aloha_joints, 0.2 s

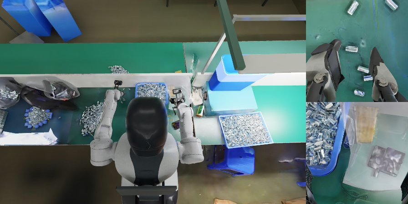R joints -89 -80 92 -125 -76 -3 63, 457 -230 189, 80 15 -59, 17 -99 -2, 121. L joints 55 -73 -75 -71 66 1 -64, 561 264 50, 48 -8 -88, -13 -99 2, 34. Camera -45 -31 1319, 37 0 -93, -1 -100 0
[0.967, -1.281, -1.301, -1.247, 1.152, 0.010, -1.111, 0.28, -1.551, -1.395, 1.599, -2.190, -1.331, -0.060, 1.107, 1.00]

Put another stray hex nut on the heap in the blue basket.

[0.958, -1.281, -1.298, -1.221, 1.159, 0.009, -1.101, 0.28, -1.551, -1.395, 1.599, -2.190, -1.331, -0.060, 1.107, 1.00]
